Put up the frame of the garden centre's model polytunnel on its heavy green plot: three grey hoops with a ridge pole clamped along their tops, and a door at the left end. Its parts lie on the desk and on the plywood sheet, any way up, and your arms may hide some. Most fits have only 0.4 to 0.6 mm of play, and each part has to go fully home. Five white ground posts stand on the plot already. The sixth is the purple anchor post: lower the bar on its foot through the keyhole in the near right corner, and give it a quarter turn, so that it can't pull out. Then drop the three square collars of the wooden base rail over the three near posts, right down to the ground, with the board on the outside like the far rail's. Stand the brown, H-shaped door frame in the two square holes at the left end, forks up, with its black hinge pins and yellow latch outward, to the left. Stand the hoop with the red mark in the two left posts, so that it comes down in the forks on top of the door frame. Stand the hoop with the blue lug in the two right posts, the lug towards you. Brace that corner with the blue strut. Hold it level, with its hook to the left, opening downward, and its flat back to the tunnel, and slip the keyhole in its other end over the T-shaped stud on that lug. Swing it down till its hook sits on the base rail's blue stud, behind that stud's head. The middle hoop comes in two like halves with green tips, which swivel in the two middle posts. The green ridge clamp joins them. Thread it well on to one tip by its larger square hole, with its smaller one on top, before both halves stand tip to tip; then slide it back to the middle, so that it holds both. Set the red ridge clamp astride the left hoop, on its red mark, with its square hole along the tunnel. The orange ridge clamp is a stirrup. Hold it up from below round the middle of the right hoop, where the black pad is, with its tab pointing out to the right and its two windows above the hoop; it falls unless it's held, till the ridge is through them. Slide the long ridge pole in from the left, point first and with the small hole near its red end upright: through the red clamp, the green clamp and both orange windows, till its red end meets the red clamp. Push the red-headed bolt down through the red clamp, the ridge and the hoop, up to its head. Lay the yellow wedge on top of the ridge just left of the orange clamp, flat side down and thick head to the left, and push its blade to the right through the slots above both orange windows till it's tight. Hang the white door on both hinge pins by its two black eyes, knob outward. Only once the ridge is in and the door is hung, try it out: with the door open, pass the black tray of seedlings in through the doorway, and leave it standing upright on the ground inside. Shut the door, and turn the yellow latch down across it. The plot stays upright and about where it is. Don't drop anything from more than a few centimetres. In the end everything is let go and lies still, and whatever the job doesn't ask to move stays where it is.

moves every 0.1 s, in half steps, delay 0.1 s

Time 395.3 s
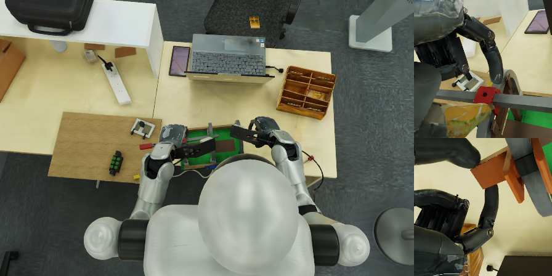C572 R544798351464593498494500600021e579774268 L483784342520598502515499401026e446773259

L502526516
L502520512e516498498
L502512507e522498494
L506510500
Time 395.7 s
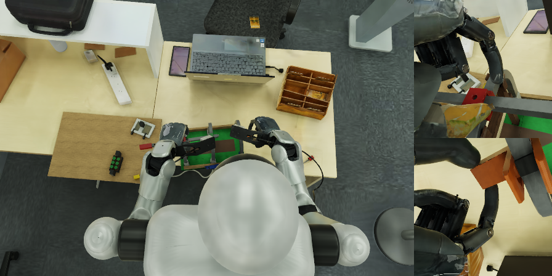C572 R544798351464593498494500600021e579774268 L483788345519598503515500401026e446773260

L504512500
L504514500
L503512499
L503512499
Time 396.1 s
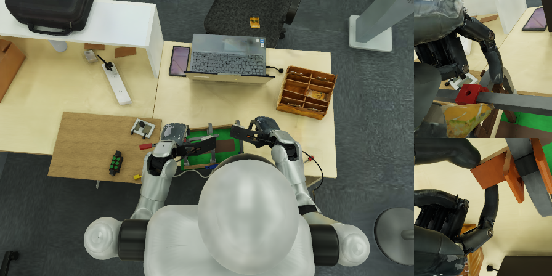C572 R544798351464593498494500600021e579774268 L484789345520598503515500401026e448773259

L503512499
L503512499
L501508498
L501504498
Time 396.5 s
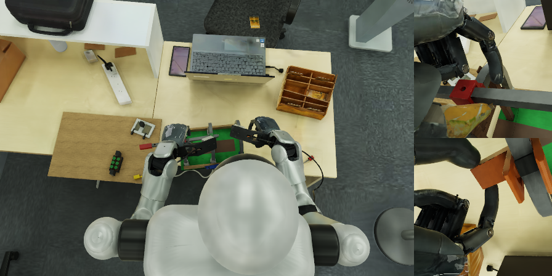C572 R544798351464593498494500600021e579774268 L485791345520598503515499401026e447773259

hold
hold
L501502498500500500490
L501502498500500500490
hold
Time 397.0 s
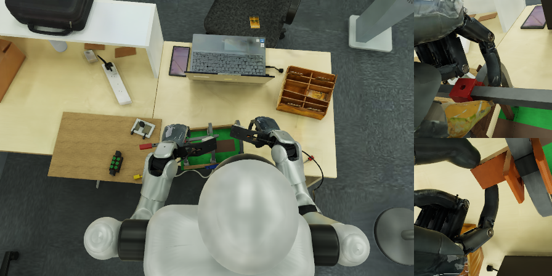C572 R544798351464593498494500600021e579774268 L485791345520598503515499401018e447773259

hold
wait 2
L500500500500500500495
L500500500500500500495
hold
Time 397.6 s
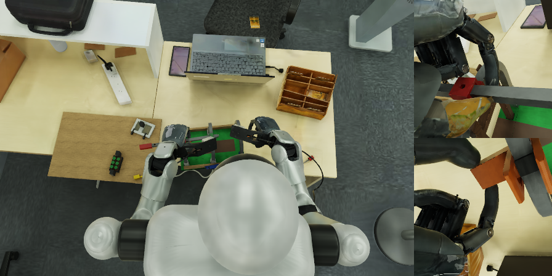C572 R544798351464593498494500600020e579774268 L485792345520598503515499401012e447773258

hold
hold
hold
L500500500500500500492
L500500500500500500492
